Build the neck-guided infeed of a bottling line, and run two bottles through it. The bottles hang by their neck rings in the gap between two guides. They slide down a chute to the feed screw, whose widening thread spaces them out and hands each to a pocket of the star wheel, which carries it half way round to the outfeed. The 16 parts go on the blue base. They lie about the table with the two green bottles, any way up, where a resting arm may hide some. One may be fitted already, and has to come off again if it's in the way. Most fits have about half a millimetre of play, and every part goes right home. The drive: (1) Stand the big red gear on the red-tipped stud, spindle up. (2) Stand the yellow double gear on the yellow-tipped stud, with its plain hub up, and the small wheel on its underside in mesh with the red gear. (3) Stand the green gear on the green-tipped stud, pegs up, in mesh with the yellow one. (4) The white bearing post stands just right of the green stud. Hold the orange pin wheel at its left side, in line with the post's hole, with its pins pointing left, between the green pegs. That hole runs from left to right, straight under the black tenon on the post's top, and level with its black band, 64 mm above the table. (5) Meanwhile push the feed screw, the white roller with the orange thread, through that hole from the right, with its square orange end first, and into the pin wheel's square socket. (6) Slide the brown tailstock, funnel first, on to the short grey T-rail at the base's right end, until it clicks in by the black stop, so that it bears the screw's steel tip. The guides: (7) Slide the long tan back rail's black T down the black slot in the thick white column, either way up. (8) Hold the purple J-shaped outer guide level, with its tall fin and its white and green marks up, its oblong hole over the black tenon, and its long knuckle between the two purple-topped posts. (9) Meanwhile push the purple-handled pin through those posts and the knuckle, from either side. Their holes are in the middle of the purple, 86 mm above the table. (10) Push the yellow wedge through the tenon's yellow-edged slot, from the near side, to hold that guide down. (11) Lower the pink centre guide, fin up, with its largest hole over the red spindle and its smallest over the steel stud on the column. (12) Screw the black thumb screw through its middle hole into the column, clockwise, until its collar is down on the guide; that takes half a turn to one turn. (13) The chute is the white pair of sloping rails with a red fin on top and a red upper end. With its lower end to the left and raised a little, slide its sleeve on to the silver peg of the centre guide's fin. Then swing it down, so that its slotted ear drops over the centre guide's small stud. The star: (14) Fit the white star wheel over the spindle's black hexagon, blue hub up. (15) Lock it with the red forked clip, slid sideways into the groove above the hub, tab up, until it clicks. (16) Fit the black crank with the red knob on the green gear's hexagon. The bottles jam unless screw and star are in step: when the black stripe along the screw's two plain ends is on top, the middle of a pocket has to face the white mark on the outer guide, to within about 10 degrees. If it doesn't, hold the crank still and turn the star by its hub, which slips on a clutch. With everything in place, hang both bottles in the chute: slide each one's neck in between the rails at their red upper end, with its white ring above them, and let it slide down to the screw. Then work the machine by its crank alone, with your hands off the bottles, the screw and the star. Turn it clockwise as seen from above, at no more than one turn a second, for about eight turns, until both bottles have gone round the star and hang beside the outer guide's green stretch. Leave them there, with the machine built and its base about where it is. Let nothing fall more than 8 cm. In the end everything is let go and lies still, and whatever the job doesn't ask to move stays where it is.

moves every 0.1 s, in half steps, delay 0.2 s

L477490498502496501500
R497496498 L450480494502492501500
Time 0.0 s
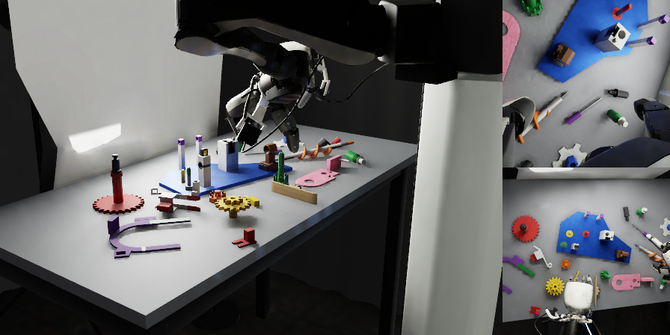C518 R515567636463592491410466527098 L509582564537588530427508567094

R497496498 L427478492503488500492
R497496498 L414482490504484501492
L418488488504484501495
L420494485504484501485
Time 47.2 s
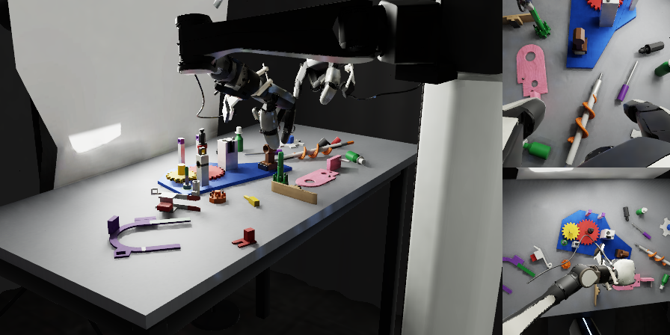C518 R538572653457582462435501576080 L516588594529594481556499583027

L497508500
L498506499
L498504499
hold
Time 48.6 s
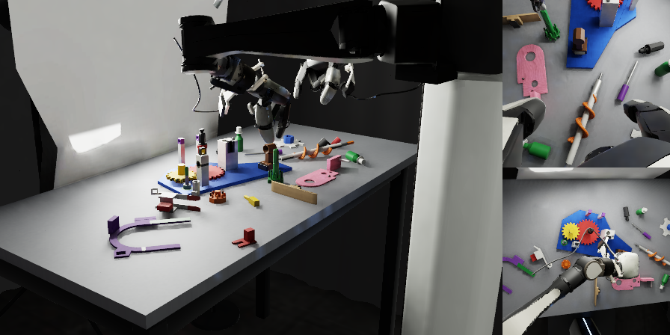C518 R538572653457582462435501576080 L513586600529594482555499584027

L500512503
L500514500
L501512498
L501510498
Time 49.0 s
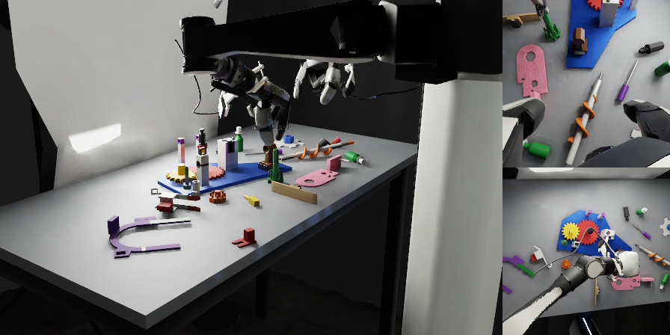C518 R538572653457582462435501576080 L513588601528594482554500584027

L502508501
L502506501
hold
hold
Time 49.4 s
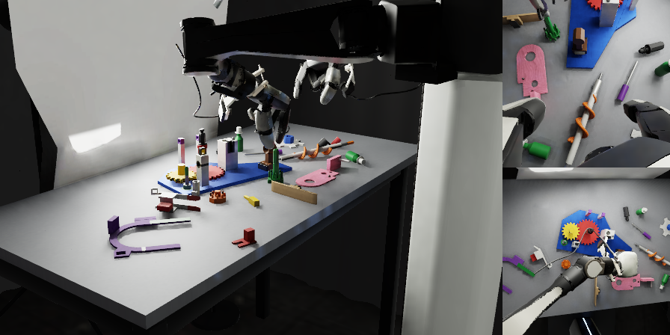C518 R538572653457582462435501576080 L513590601528594481554500584027

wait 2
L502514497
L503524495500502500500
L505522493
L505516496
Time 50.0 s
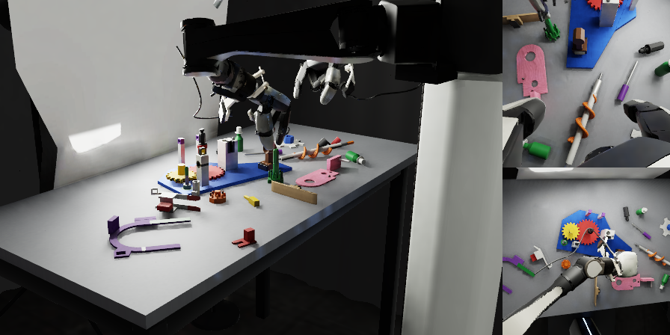C518 R538572653457582462435501576080 L513592601528594482554500584027

L503514500
L503512500
L503512500
L503512500
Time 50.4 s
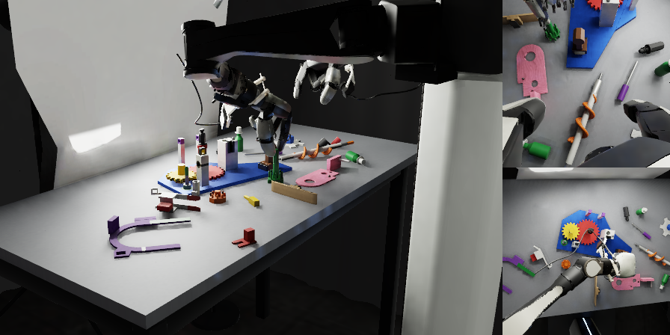C518 R538572653457582462435501576080 L514595600528594481555500584027

L501512498
L501510498
L501508498
L503506500
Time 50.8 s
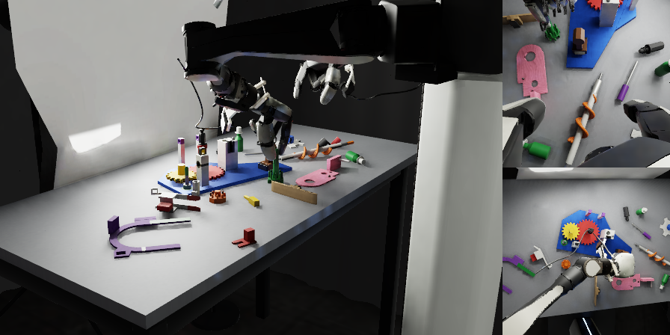C518 R538572653457582462435501576080 L514597600528594481555500584027

L502502501500500500470
L500500500501500498470
L500500500501500498484
L501500498500500500493
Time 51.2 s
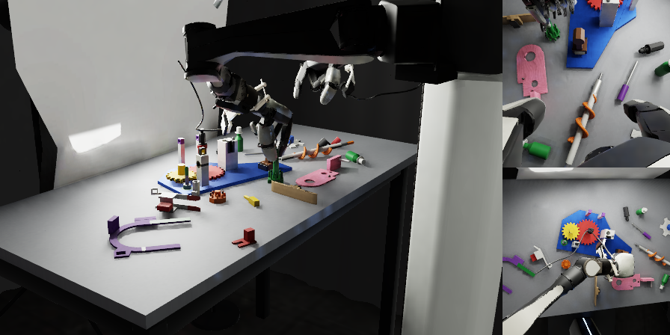C518 R538572653457582462435501576080 L514598600528594481555500584015

L498500499500500500493
L498500499500500500493
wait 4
L500474500
L500450500
L492422501
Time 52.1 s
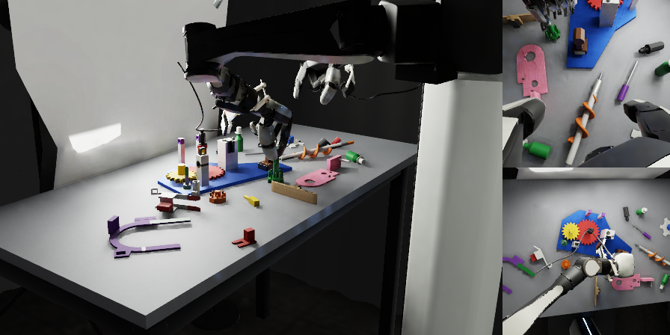C518 R538572653457582462435501576080 L514598600529594481555500584011

L487410501503496502493
L461406489505492503493
L439406482505490503493
L426434477503488502493
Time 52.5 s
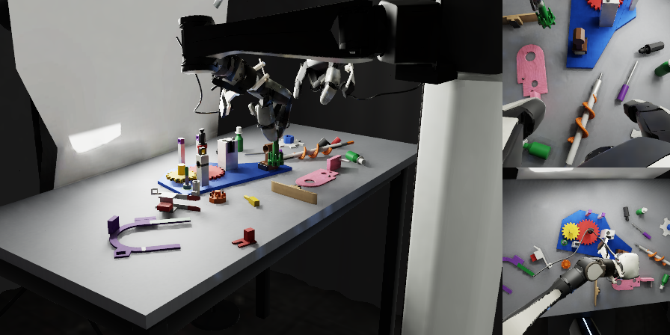C518 R538572653457582462435501576080 L513584599530594481553500585011

L419462479503488502493
L424478476502488501493
L446484484500492500493
L446486484500492500493
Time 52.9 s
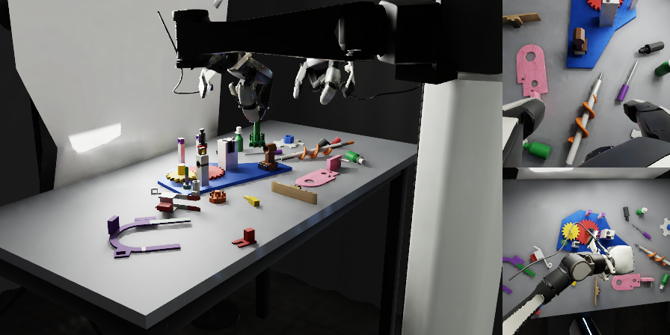C518 R538572653457582462435501576080 L501573595530594485547500588011

L438488481501490498493
L429488476501488498493
L446492484500490500493
L447490482500490500493
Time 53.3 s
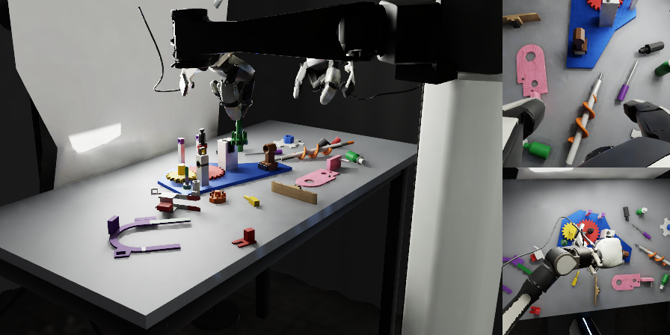C518 R538572653457582462435501576080 L488570591531594487541500591011

L441490480501492498493
L431488476501490498493
L444492482500490500493
L447490482500492500493
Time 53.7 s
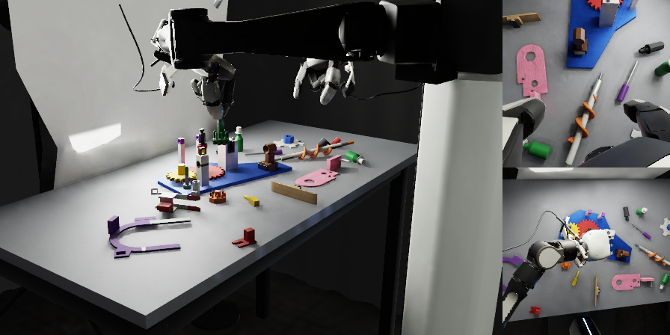C518 R538572653457582462435501576080 L479569588532594488537500593011

L441488480501492498493
L435486478501492498493
L444506482500492500493
L459526486500494500493
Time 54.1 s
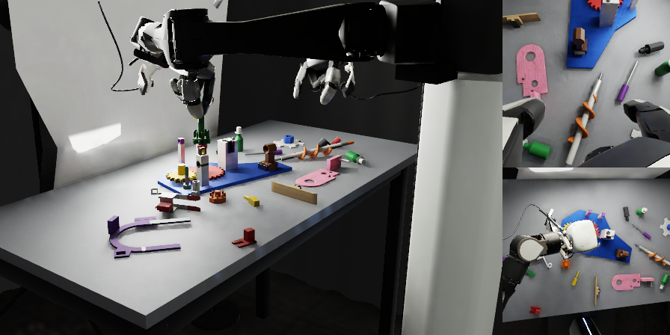C518 R538572653457582462435501576080 L466568584532594490531500595011

L480524491
L495526497
L502526504501498498493
L503524502
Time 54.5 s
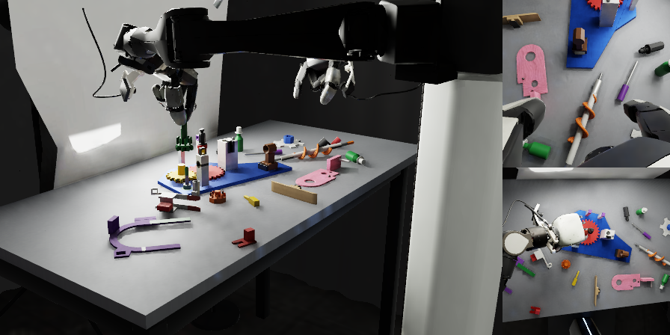C518 R538572653457582462435501576080 L460571581532594491529500596011

L500520503
L500518503
L502516501
L502514501
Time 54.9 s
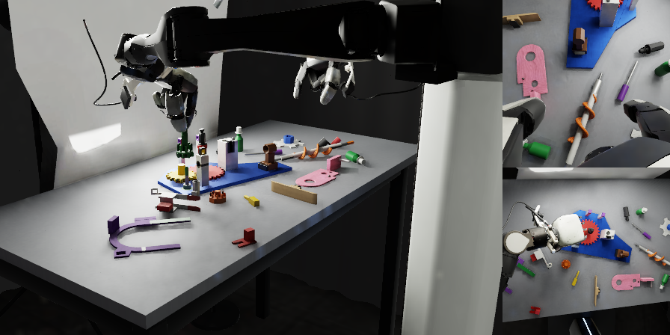C518 R538572653457582462435501576080 L460576582532594491528500596011

L502514501
L500508503
L500506503
L500506503
